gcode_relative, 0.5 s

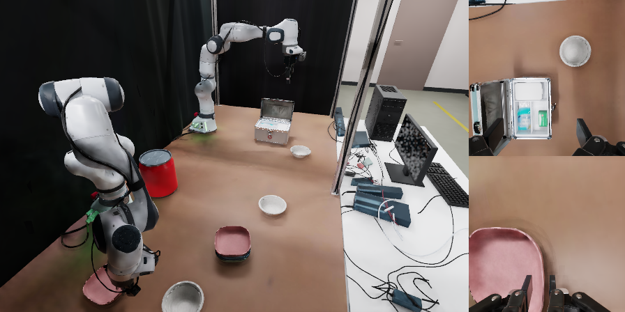R 260 -828 43, -35 7 -93, 92 -17 -36, 24. L 620 462 466, 8 3 -100, -4 -100 -3, 87. Camera 782 -1179 875, -27 82 -51, 95 31 0

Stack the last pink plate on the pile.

T1 G91 G1 X-0.5 Y0.8 Z-4.6 A0.0 B0.0 C0.0 S21.2
